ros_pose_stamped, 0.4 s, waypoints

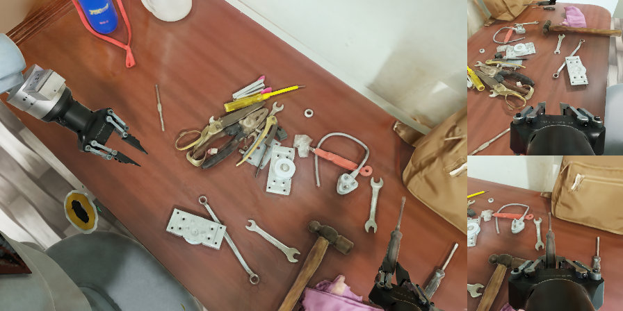R 473 -366 83, 65 24 -72, 35 -94 0, 20. L 306 122 93, 25 -61 -75, -95 -31 -7, 27. Camera 228 -202 751, 29 26 -92, 67 -74 0
right_pose: {position: {x: 0.4731, y: -0.3663, z: 0.0831}, orientation: {x: -0.911, y: -0.166, z: -0.371, w: 0.066}}
right_gripper: {position: 0.0199}
left_pose: {position: {x: 0.3060, y: 0.1216, z: 0.0931}, orientation: {x: 0.749, y: -0.561, z: 0.302, w: 0.181}}
left_gripper: {position: 0.0274}

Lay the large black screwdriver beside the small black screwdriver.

right_pose: {position: {x: 0.4882, y: -0.4090, z: 0.0478}, orientation: {x: -0.927, y: -0.005, z: -0.375, w: 0.002}}
right_gripper: {position: 0.0000}
left_pose: {position: {x: 0.3110, y: -0.0028, z: 0.0765}, orientation: {x: 0.663, y: -0.676, z: 0.238, w: 0.216}}
left_gripper: {position: 0.0270}
